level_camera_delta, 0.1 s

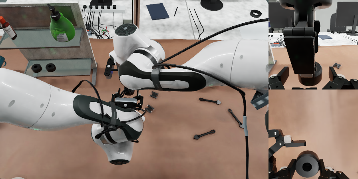R -21 701 436, 0 100 0, 10 0 99, 52. L -23 703 435, 8 21 97, 100 0 -8, 85. Camera 887, 0 85 53, 100 -1 0

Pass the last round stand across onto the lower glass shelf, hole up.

R500500500500500500460 L502500501501501500499
